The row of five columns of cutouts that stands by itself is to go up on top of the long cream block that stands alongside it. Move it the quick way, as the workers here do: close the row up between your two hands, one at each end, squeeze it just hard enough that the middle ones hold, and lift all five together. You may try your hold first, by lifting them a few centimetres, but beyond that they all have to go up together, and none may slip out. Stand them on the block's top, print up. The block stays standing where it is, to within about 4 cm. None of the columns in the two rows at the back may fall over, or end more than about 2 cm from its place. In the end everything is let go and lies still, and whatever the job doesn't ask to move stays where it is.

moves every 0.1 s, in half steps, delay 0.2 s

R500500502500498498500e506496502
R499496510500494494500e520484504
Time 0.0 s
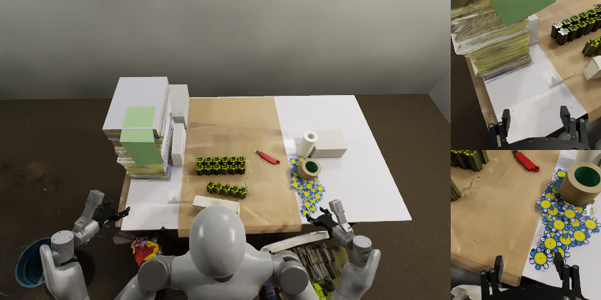C556 R604771343467559573592501540071e594764229 L393740337529560574593501463071e393740223

R496494522497488490500e539468511
R488492533495482486500e558450520
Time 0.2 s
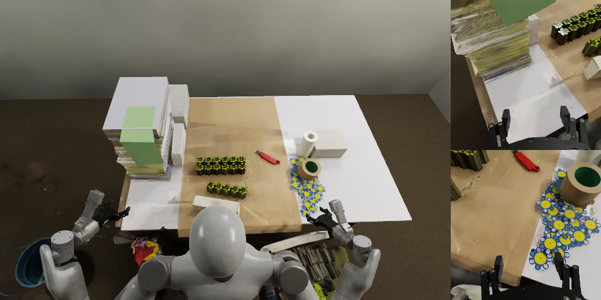C556 R604770344467560573591500541071e596763229 L393740337529560574593501463071e393740223

R479492544495476482500e570436529
R466496553495470480500e577424542
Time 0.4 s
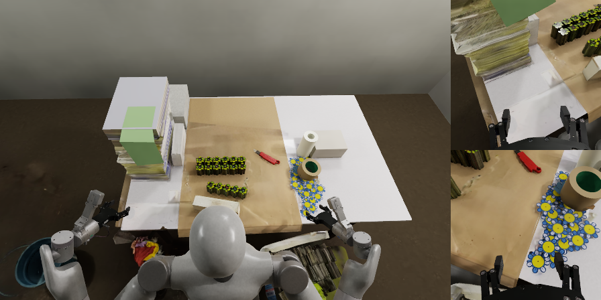C556 R603769348465563570587495548071e603757232 L393740337529560574593501463071e393740223

R451502562495466480500e581416560
R433512565493462483500e578414578
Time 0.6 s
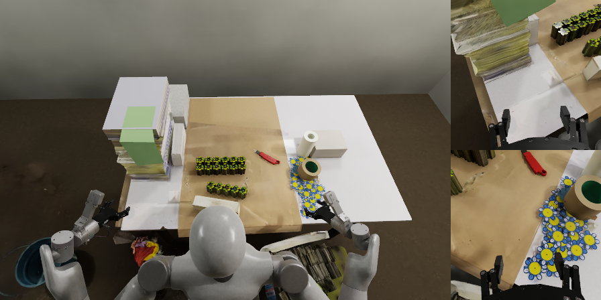C556 R600768353463565567583491555071e608751235 L393740337529560574593501463071e393740223

R415520567491458487500e571414597
R397530564491458491500e561418612
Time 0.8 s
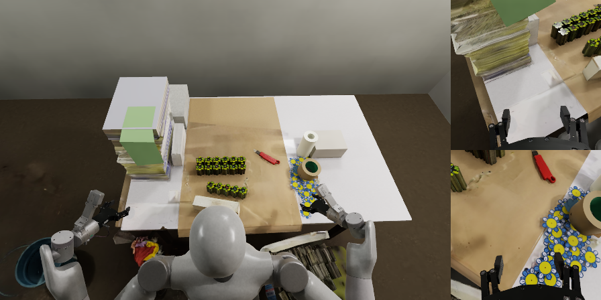C556 R592769361458569559572486568071e618740245 L393740337529560574593501463071e393740223

R380542557490458495500e547428623
R369550546488458497500e532442630
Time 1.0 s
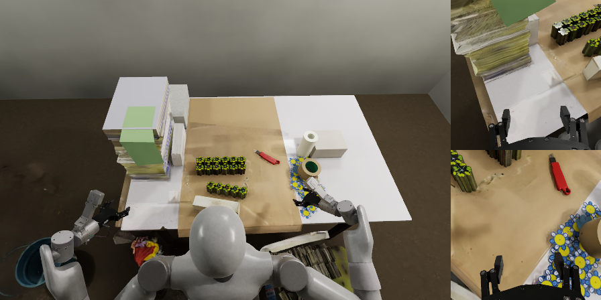C556 R581771368452571551561486578071e624733256 L393740337529560574593501463071e393740223

R362556534488462501500e518456633
R359558521488466505500e503470626
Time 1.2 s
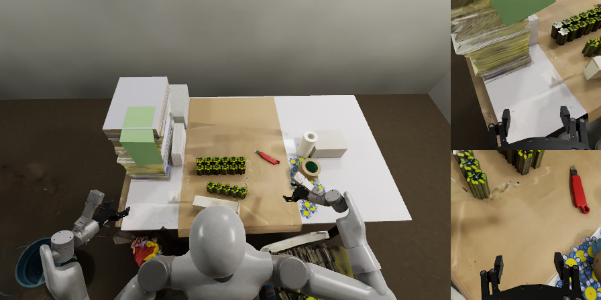C556 R568776373445573541550489586071e626727269 L393740337529560574593501463071e393740223

R364558508488468507500e495484617
R378552499491472509500e488494601
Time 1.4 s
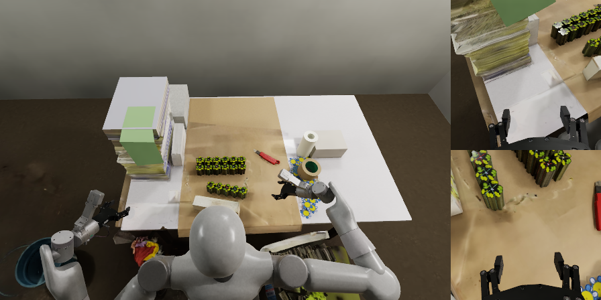C556 R557779375441573534542492590071e627725278 L393740337529560574593501463071e393740223

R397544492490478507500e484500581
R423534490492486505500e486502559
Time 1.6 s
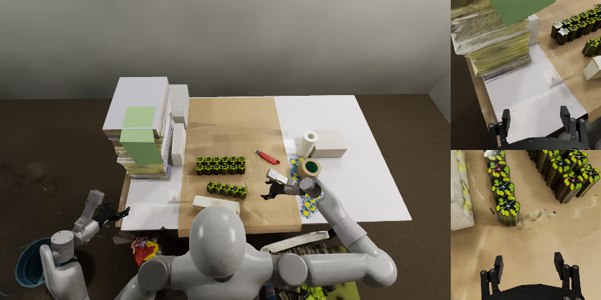C556 R544784376435572526533496594071e626724288 L393740337529560574593501463071e393740223

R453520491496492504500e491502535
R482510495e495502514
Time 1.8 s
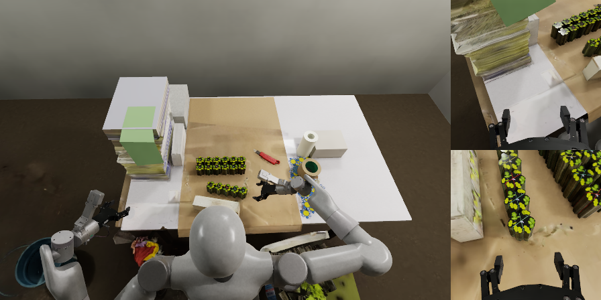C556 R536788375433571521529499596071e624724295 L393740337529560574593501463071e393740223

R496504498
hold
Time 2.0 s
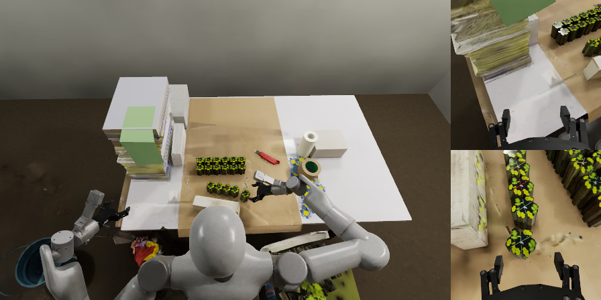C556 R534789374432571519527500596071e624724297 L393740337529560574593501463071e393740223

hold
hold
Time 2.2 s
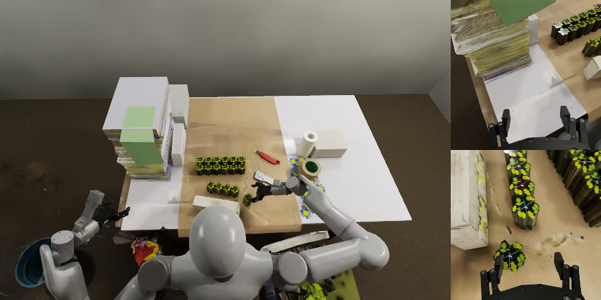C556 R534789374432571519527500596071e624724297 L393740337529560574593501463071e393740223

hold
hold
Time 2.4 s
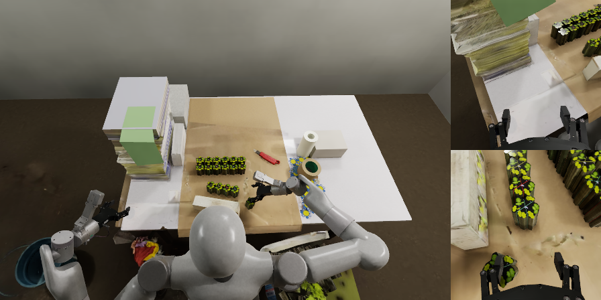C556 R534789374432571519527500596071e624724297 L393740337529560574593501463071e393740223

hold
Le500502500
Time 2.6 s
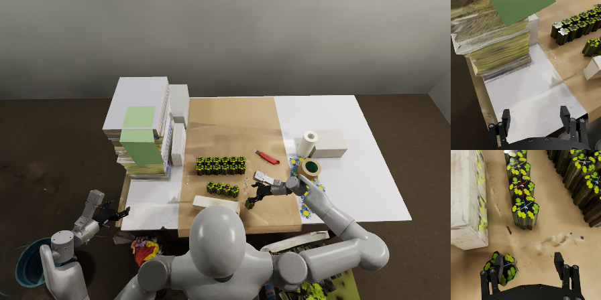C556 R534789374432571519527500596071e624724297 L393740337529560575593501463071e393740223

L498502502502500498500e500506502
L496506506504500494500e500514504
L493512509505502492500e500520506
L491514513507502489500e501526510
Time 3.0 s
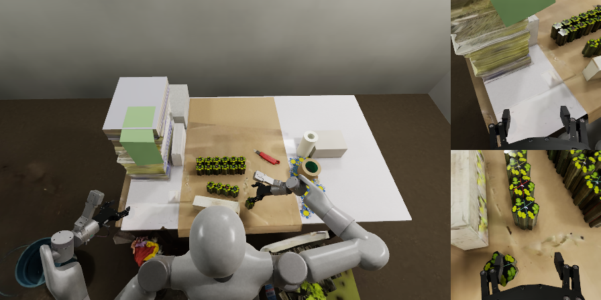C556 R534789374432571519527500596071e624724297 L392740338531559575593499463071e393741224

L491518517507502485500e499532512
L492522521509502485500e499536516
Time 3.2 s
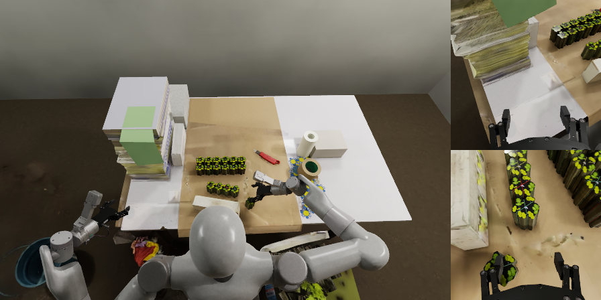C556 R534789374432571519527500596071e624724297 L391742339534555576592496462071e393745225

L494526525511504483500e500542520
L496530528511506481500e500544524
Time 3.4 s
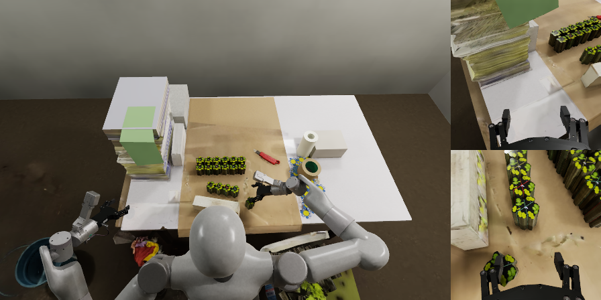C556 R534789374432571519527500596071e624724297 L391744341537552577592493461071e393748226

L503536534511508481500e500546530
L509540539511508481500e501550534
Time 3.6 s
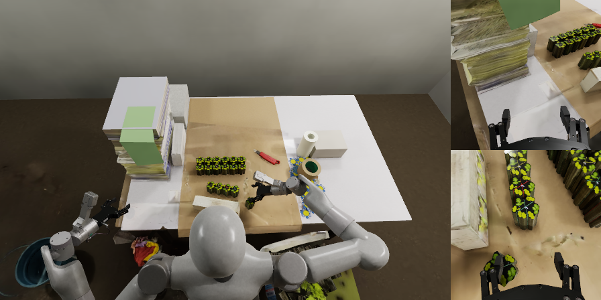C556 R534789374432571519527500596071e624724297 L390748345543545579590488458071e393753229

L517542545510510479500e501550540
L526544548512514479500e501550544
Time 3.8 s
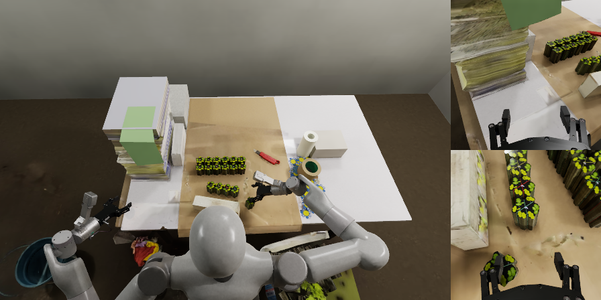C556 R534789374432571519527500596071e624724297 L392752349548539579587484454071e393758233

L534546554513516481500e502550550
L545546559511516481500e502548556
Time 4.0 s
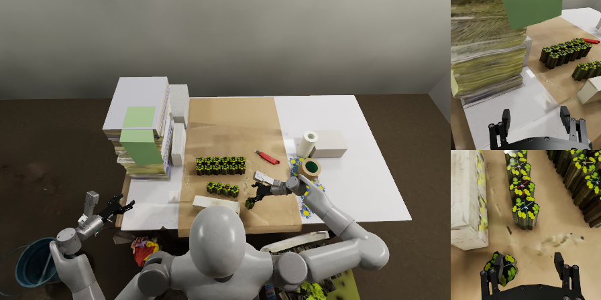C556 R534789374432571519527500596071e624724297 L393756353553533578585481450071e393762236

L557546562509518483500e501544560
L567546563509520485500e501540564
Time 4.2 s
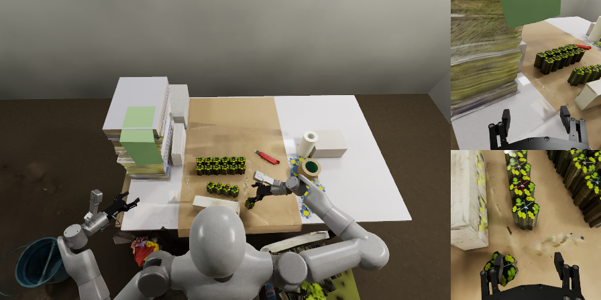C556 R534789374432571519527500596071e624724297 L398761359560527576580477445071e393767242

L577542562511522487500e501536568
L587540562509524491500e501532572
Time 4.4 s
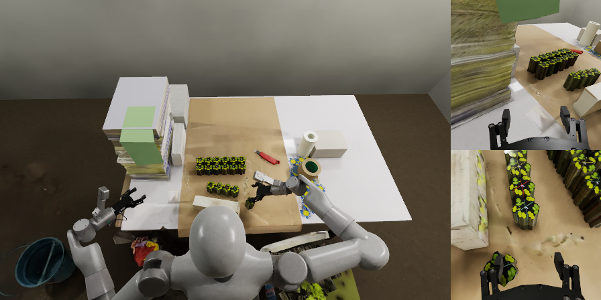C556 R534789374432571519527500596071e624724297 L404766365566521572575475439071e393771248

L595538559508526493500e502528576
L600532555510528495500e502522576
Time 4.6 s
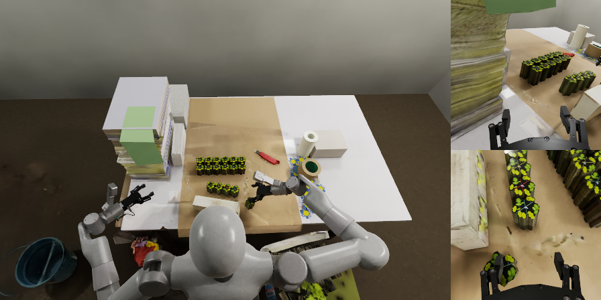C556 R534789374432571519527500596071e624724297 L413771371572517567569475432071e393774255

L604532550510528497500e502516576
L606530544508528501500e502510576
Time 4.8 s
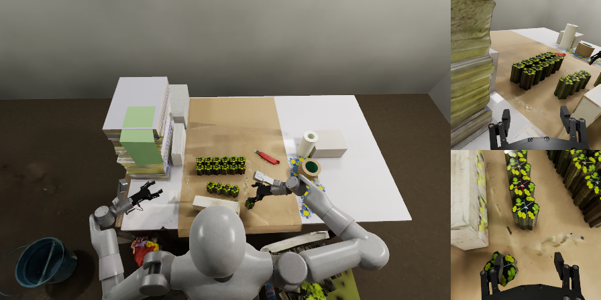C556 R534789374432571519527500596071e624724297 L423774377579513560561477425071e393776262

L603528536506528506500e502504574
L598526529509528507500e501498572
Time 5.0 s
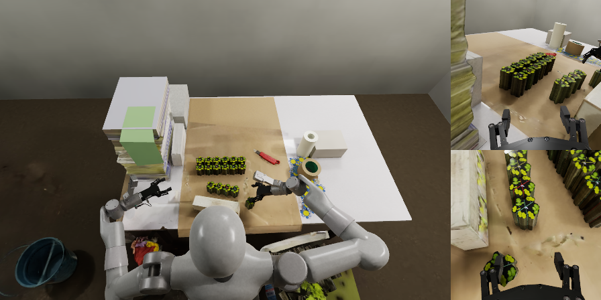C556 R534789374432571519527500596071e624724297 L434778381584512552554479418071e394777270

L594528523509528507500e503494570
L588530517507528510500e503492568
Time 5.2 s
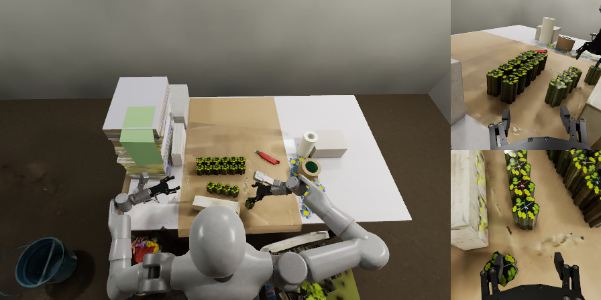C556 R534789374432571519527500596071e624724297 L447782385590513542543484411071e394777279

L579528512507526512500e503488562
L569526509507522514500e502486556
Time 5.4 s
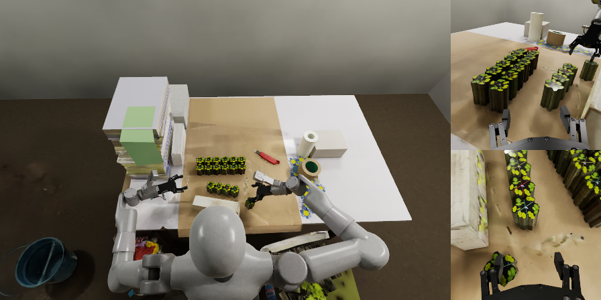C556 R534789374432571519527500596071e624724297 L453785386592515535537487408071e394777284

L560528503507522514500e502484550
L550526502507520514500e501482546
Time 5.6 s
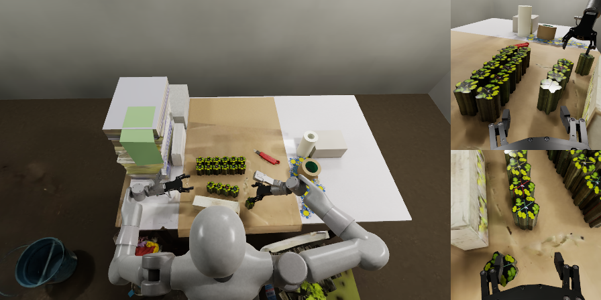C556 R534789374432571519527500596071e624724297 L460788387594519528530491405071e394775290

L540524501505516514500e501484540
L532522502505514512500e503484534
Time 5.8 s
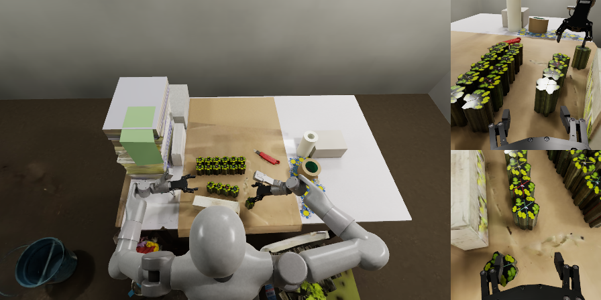C556 R534789374432571519527500596071e624724297 L466791387595523521523494403071e394773294

L524520500505512510500e502486530
L518516499505510510500e502488524
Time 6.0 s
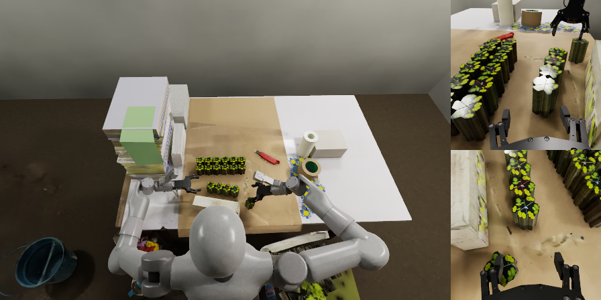C556 R534789374432571519527500596071e624724297 L469793387595527517519497402071e395772298

L512510499503508508500e501490518
L506506500500504504500e501494512
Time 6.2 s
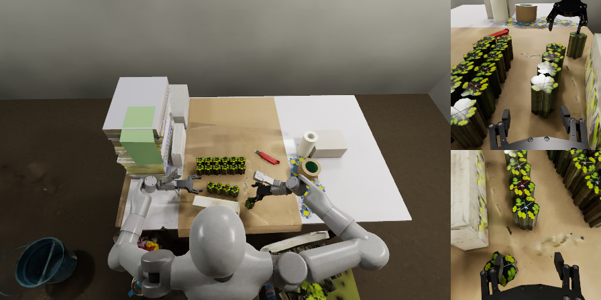C556 R534789374432571519527500596071e624724297 L471795387594530514515499401071e395771300

L504502500e500498506
hold
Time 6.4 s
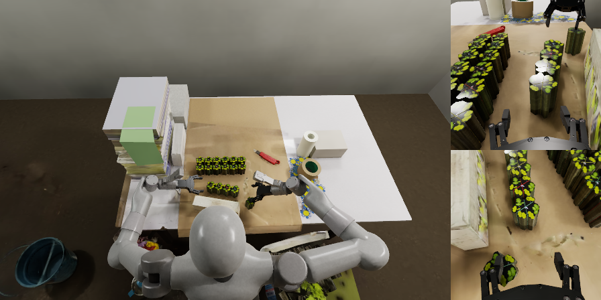C556 R534789374432571519527500596071e624724297 L472795387594531513513500401071e395770301

hold
hold
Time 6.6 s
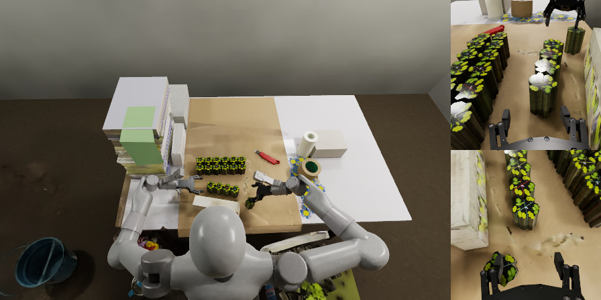C556 R534789374432571519527500596071e624724297 L472795387594531513513500401071e395770301

hold
R501496490500504500500
R502492478500510500500
R508492473500514500500
R508490473500514500500 Le488482505
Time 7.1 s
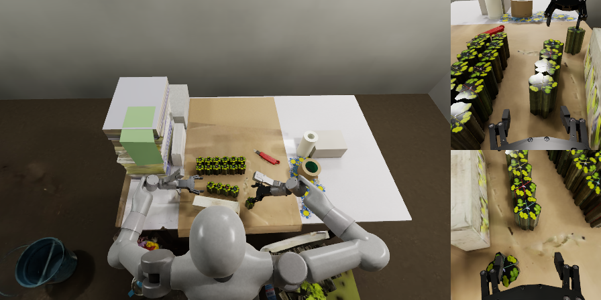C556 R533789372433571521530500595071e625724294 L472795387594531513513500401071e395770301

R508490473500512500500 Le486480507
R506490473500512500500 L496504500
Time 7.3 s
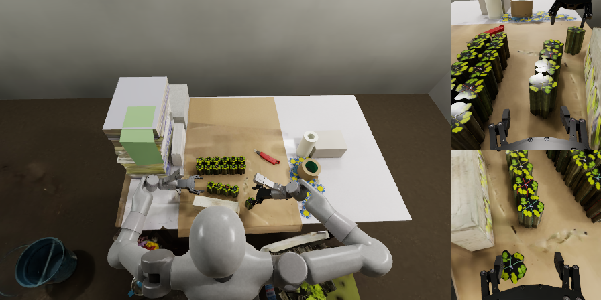C556 R534788369434571525535500594071e626725290 L472795387594530513514499401071e394769302

R505494484500508500500
R505506488500512500500
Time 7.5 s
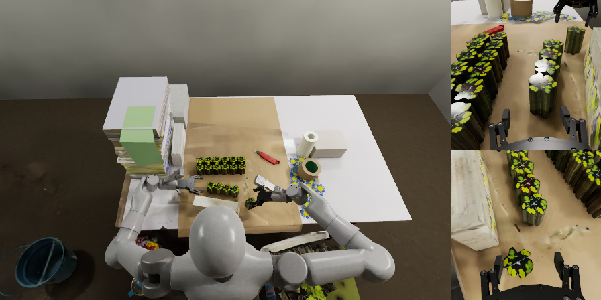C556 R534787366435571527539500592071e626725286 L472796387594532512513500401071e393768302

R507516487500520500500 Le488480505
R506526475498522500500 Le486478507
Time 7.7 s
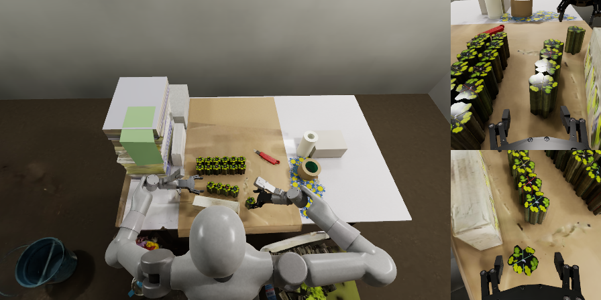C556 R535787366436570531542499591071e627725284 L472795387594531512513500401071e393767302

R506522479498516500500 L496504500
R503520488496508500487 L510502497500500498488
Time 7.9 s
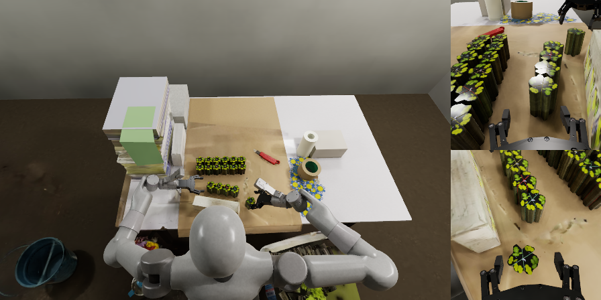C556 R535789364438570536549499587071e627725281 L472796387594531512513500401071e392766302

R502522498498502500487 L522504494500500498488
R500524498498500500491 L531506492500502500492
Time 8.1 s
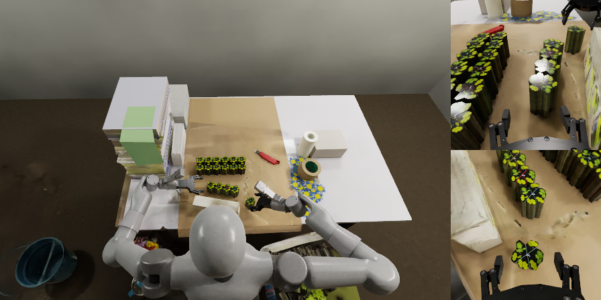C556 R535791363440570537552500585067e627725280 L472796387594531513513500401067e392766302

R500526500 L531508490e494490504
R500524500 L531508488e494488504
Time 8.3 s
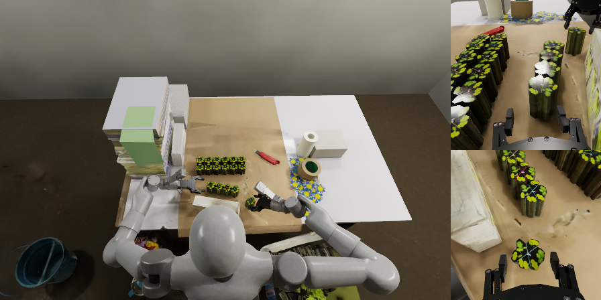C556 R535793363439570537552500585059e627725280 L475796387594531513513500401060e392766303

R500524500 L527508490
R500526500 L527508490
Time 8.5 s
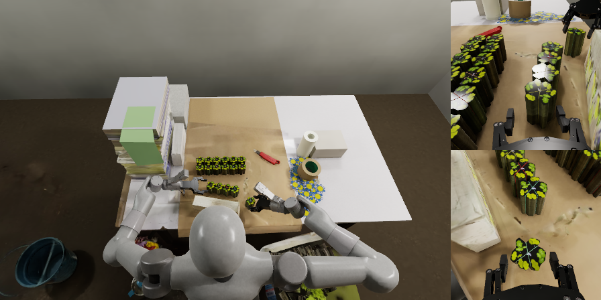C556 R535795363439570537552500585058e627725281 L478797386594531512513500401060e392766303

R500520500 L521506490
R498516502 L518508495
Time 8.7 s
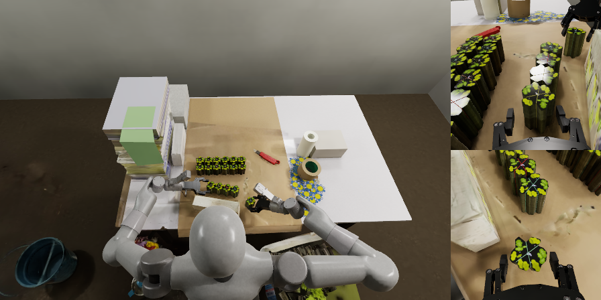C556 R535797363439570537552500585058e627725282 L481797385594531512513500401060e392766303

R492516507 L520508498
R492514505e496480526 L518508499
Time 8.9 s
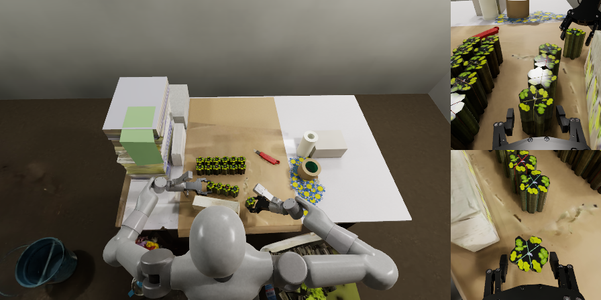C556 R534798363439570537552500585058e627725284 L482798385594531512513500401060e393767303

R494510502e496478522 L512506499
R499492514506500498460 L508504499500500498460
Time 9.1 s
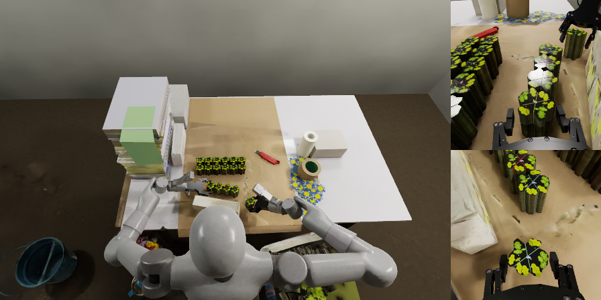C556 R533802362439571535552503585058e626724286 L484799385594531512513500401060e394767304

R501488516506500498460 L504502500500500498460
R500496504502500500460 L502502498500500500460
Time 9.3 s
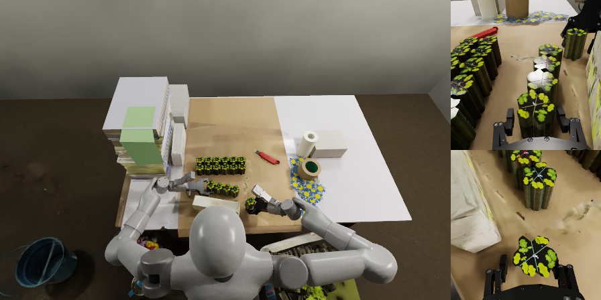C556 R533801364440571536552501585047e626723287 L485799385594531512513500401047e394768304

R502500500500500500460 L500502498498500500461
R502500500500500500460 L500502498498500500460
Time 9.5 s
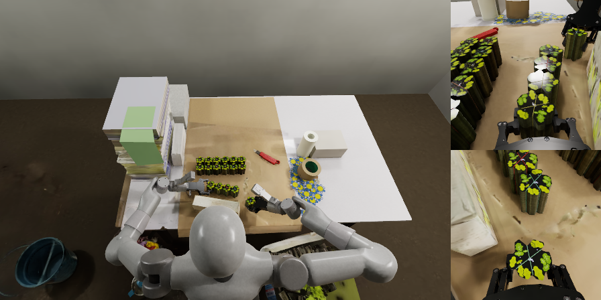C556 R533800364440571537552500585042e626723288 L485799385594531512513500401041e394768304

R502500500500500500460 L500502498500500500460
R499500510500496500490 L500500498
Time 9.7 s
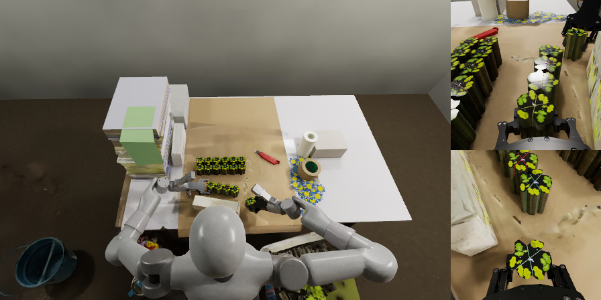C556 R533800364440571537552500586042e626723288 L485799385594531512513500401041e394767304

R496498522500490500490 L500498498
R496496520500492500490
